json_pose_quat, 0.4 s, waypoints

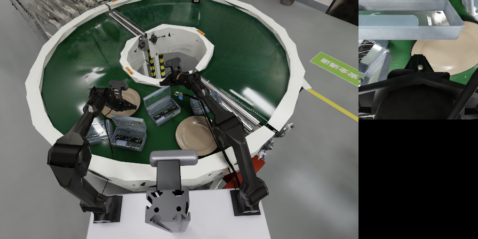R 586 12 166, 68 46 -58, -48 87 13, 0. L 427 232 133, 40 -9 -91, 24 97 1, 0. Camera -128 -18 877, 54 -2 -84, -6 -100 -2
{"right": {"position": [0.586, 0.012, 0.166], "rotation": [0.428, -0.194, 0.867, 0.169], "gripper": 0.000}, "left": {"position": [0.427, 0.232, 0.133], "rotation": [0.211, 0.119, 0.970, -0.022], "gripper": 0.000}}

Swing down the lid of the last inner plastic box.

{"right": {"position": [0.583, 0.047, 0.155], "rotation": [0.450, -0.255, 0.841, 0.159]}, "left": {"position": [0.427, 0.232, 0.134]}}
